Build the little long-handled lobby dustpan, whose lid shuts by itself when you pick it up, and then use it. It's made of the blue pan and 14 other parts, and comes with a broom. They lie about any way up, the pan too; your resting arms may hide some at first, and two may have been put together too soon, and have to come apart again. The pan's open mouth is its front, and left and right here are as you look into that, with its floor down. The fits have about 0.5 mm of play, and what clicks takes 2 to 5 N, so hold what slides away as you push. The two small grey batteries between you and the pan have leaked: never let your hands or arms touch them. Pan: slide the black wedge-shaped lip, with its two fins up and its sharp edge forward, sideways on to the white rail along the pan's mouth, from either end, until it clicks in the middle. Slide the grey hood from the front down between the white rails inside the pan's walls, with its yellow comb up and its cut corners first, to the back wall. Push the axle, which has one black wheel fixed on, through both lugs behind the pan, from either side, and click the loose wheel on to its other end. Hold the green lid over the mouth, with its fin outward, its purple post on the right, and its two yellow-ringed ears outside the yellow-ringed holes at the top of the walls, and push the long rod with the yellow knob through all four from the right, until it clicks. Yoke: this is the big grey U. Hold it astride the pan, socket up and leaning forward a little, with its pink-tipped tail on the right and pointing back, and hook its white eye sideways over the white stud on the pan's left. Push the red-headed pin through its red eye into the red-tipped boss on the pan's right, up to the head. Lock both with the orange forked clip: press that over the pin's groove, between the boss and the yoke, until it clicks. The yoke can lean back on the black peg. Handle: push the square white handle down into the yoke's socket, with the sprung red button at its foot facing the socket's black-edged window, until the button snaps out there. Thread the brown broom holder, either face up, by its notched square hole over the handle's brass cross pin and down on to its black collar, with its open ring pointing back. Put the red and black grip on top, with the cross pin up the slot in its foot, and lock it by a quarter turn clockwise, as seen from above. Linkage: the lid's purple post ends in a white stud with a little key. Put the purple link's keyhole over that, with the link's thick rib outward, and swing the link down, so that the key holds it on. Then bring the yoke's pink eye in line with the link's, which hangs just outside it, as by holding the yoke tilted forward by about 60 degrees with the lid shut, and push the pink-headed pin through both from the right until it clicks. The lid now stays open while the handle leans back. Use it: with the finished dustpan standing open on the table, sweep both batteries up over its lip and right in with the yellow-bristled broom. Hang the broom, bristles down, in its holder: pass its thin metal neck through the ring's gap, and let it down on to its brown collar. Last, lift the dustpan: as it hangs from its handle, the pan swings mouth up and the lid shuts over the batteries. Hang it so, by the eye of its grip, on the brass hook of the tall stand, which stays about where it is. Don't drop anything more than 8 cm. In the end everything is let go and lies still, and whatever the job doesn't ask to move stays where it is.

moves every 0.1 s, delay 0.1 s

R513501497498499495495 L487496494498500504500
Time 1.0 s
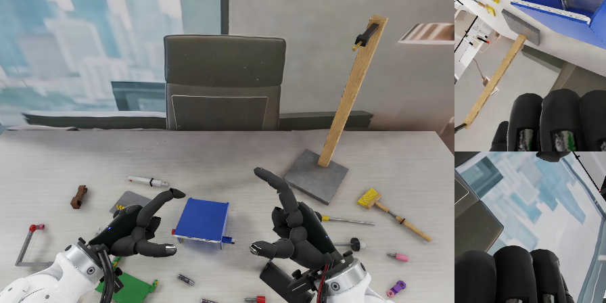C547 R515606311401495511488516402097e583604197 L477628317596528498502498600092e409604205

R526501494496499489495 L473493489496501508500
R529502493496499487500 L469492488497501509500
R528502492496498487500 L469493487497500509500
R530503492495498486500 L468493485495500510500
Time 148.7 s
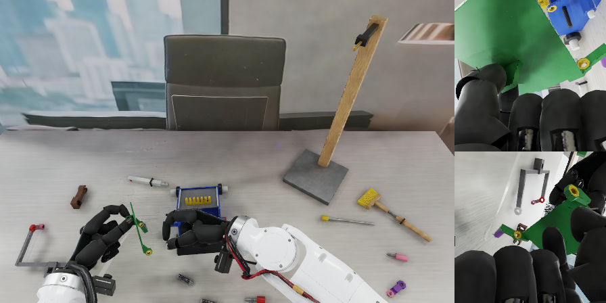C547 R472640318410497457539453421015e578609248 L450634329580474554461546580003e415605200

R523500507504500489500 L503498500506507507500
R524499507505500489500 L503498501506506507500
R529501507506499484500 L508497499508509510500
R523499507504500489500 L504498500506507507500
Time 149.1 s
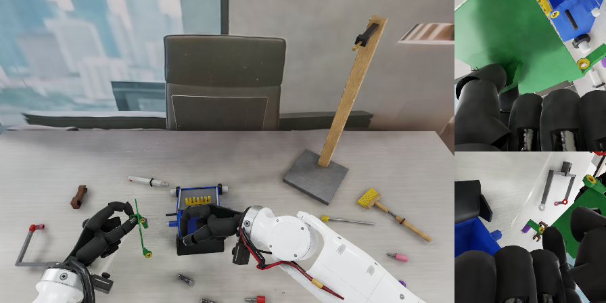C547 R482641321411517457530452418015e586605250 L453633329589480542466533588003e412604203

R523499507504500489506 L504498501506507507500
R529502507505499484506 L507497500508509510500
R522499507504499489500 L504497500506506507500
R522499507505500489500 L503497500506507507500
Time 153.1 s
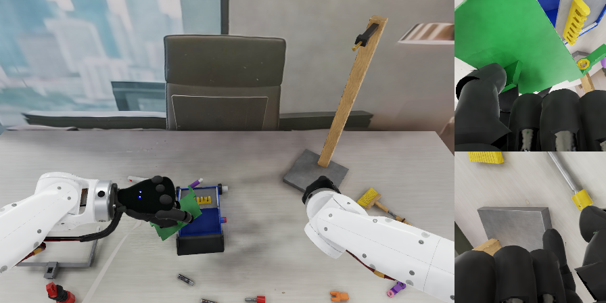C547 R568660347531595497487501401023e605584259 L478640326541588477583474549003e395589253

L511509499510511511500e502490519
L511509499510512511500e502488520
L509510499510512512500
L509509500509510510500
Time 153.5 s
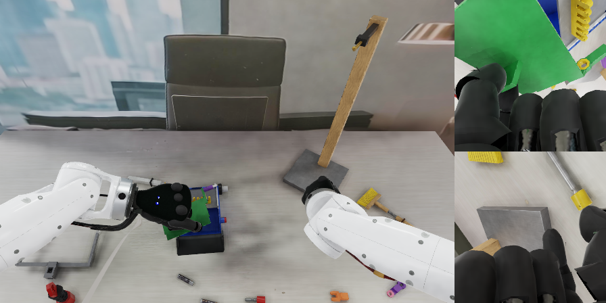C547 R568660347531595497487501401023e605584259 L482645326522596485594483531003e396587260

L510507499507509508500
L508506499506508506500e503491513
L505502499503504503500e500490510
L503503499503504504500
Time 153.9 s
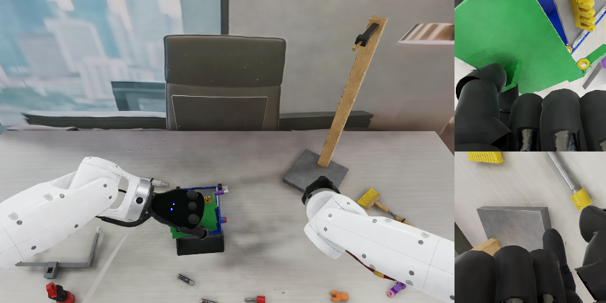C547 R568660347531595497487501401023e605584259 L485649325510599492598491519003e398585265

L502505500505505506500
L505505499505505505500
L506504499504505505500
L504503499503504504500e502491509
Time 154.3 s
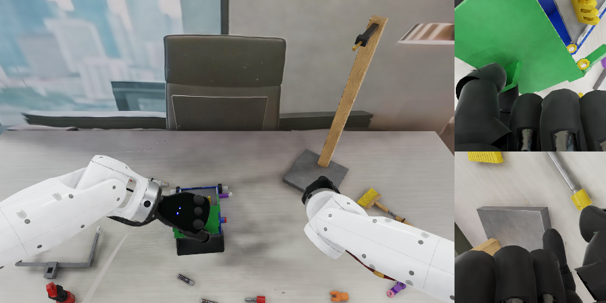C547 R568660347531595497487501401023e605584259 L486651325502600498599498512003e399583267

L503500500e500492507
hold
L498500501
hold
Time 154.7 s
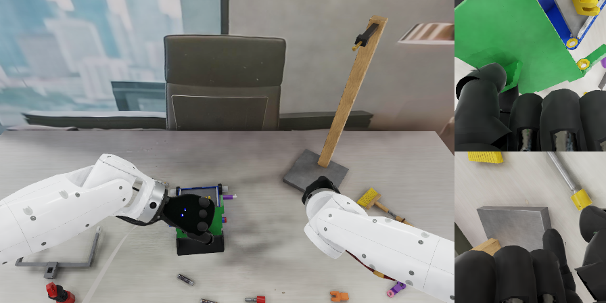C547 R568660347531595497487501401023e605584259 L487651325500600500600500509003e400582269

hold
hold
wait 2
R502510501
R503521501
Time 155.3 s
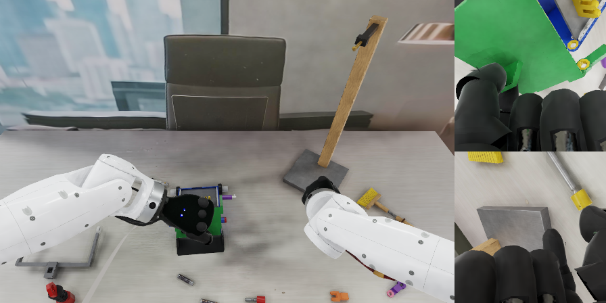C547 R568660347531595497487501401023e604585259 L487651325500600500600500510003e400581269

R503522499
R502518498
R502513499
R501512498
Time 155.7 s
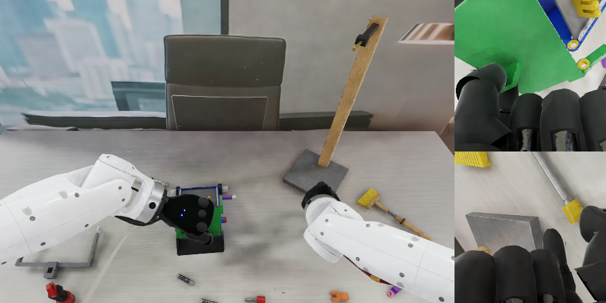C547 R570667348531595497487501401023e602587259 L487651325500600500600500509003e400581269

R500511498499500501488
R500510499499500501488
R500506499500500500482
R499503499500500500487
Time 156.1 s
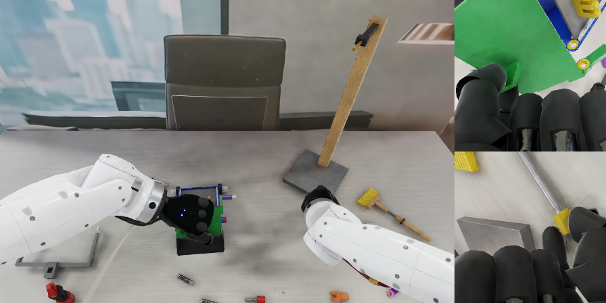C547 R570671348531595496487500401012e601588259 L487651325500600500600500509003e400581269

R499501499500500500493
R500501499500500500493
R499501499500500500493
R499491499
R500481499
R501474501
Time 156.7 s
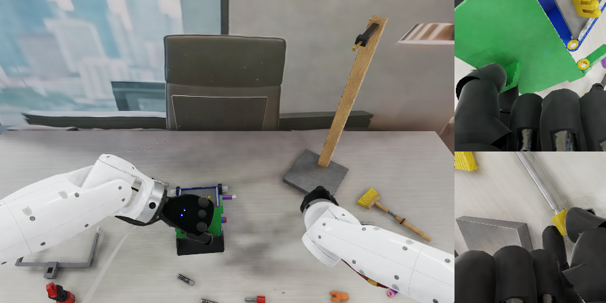C547 R569669347531595496487500401011e602588259 L487651325500600500600500509003e400581269

R503472502
R502482502
R502493502
R501498501
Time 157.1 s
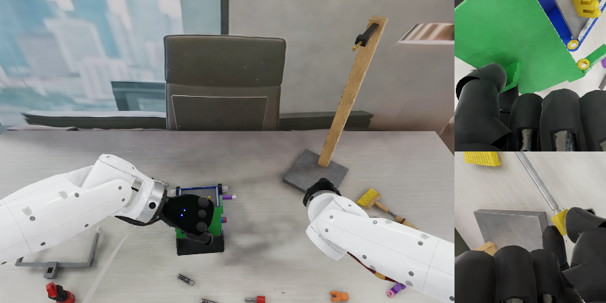C547 R569662347531595496487500401011e605585259 L487651325500600500600500509003e400581269

R501498501
R501498501
R501498501
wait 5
R498493501498502508493
R497486502496503516493
R499480505497504518493
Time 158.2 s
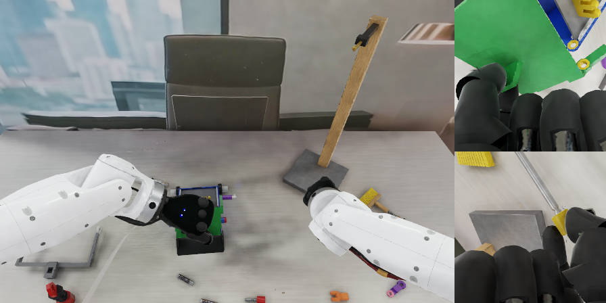C547 R568660347523597493486496401011e606583258 L487651325500600500600500509003e400581269

R501480504496505517493
R500481503496504517493
R500481503496504518493
R500482502496505518493
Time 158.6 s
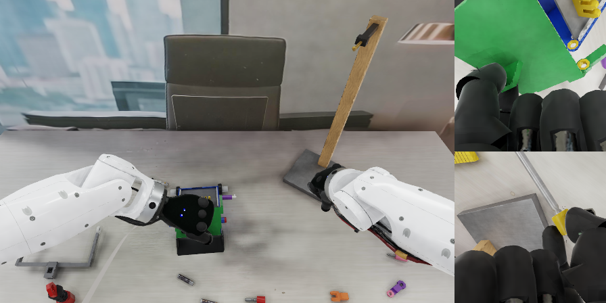C547 R566652348495599485483485403011e610580256 L487651325500600500600500509003e400581269

R501483503496505517493
R501484503496505517493
R501485503496506517493
R500486502496507516493
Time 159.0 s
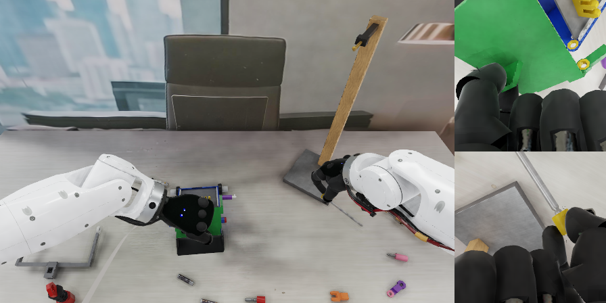C547 R565645349468592480482473406011e612577253 L487651325500600500600500509003e400581269

R500488502496507516493
R499489503496507516493
R500490503496508516493
R499491502496509516493
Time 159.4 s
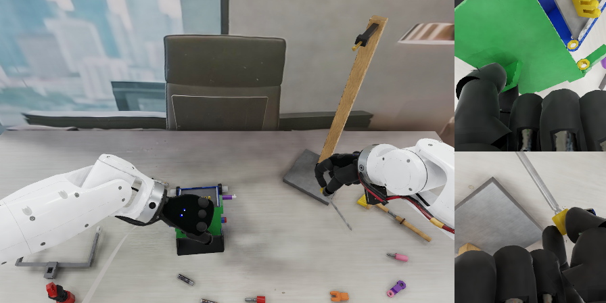C547 R563639350444580478481462410011e613577252 L487651325500600500600500509003e400581269

R499493502496510515493
R499494502496510515493
R498495501496510515493
R498497501496511514493
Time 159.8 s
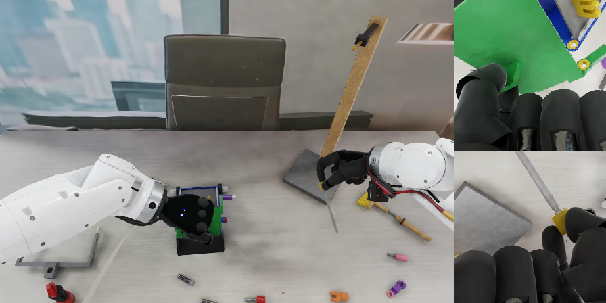C547 R562634351424563483479452415011e613578250 L487651325500600500600500509003e400581269

R497498501496512514493
R496499501496513514493
R496500501495513514493
R495500500495513514493e495514491
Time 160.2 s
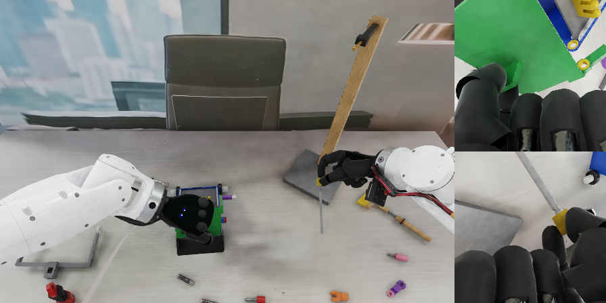C547 R561632352411545495475442422011e613580247 L487651325500600500600500509003e400581269

R494501501495513513493e494515490
R493503500495513513493
R493503500494513513493
R494503499494514512493
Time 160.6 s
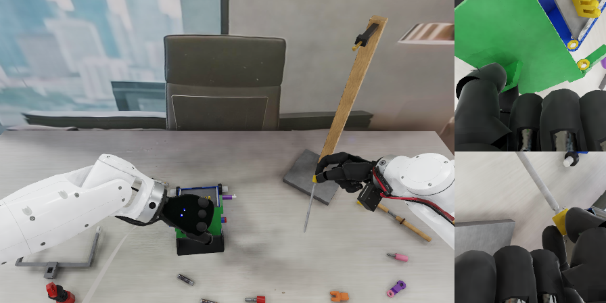C547 R559631353404527511473432432011e611585243 L487651325500600500600500509003e400581269

R493504500494514511493
R493506499493513511493
R493506500493513511493
R493507500493514511493
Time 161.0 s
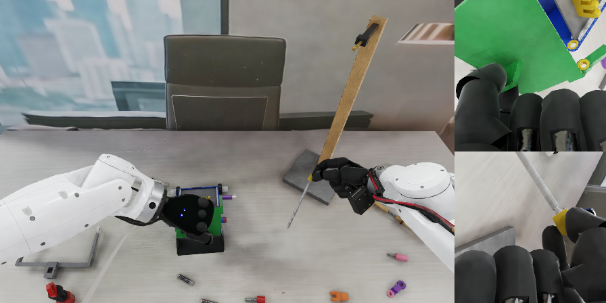C547 R557631354405513529472422444011e608590240 L487651325500600500600500509003e400581269

R493507500492514510493
R493508499491514510493
R492508500491514510493
R492510500491514509493
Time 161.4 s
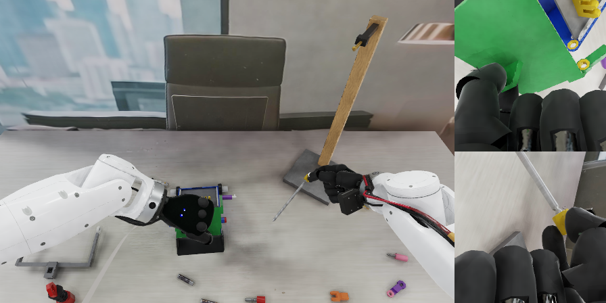C547 R556633355412505547473413460010e603596238 L487651325500600500600500509003e400581269

R492510500491514509493
R492510501490515509493
R492511501489515509493
R491511501489514509493
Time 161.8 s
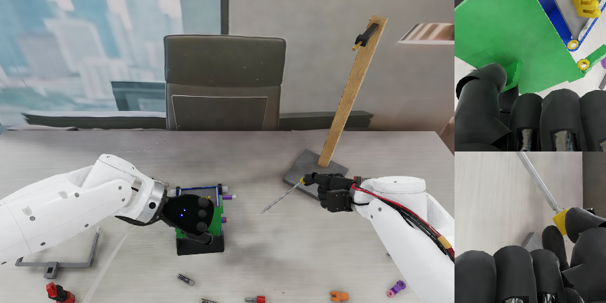C547 R554637355424504565476405478010e593604236 L487651325500600500600500509003e400581269

R491512501489514508493e473514504
R490512501489514508493e473512506
R493512502489514507493
R493506502494508505493
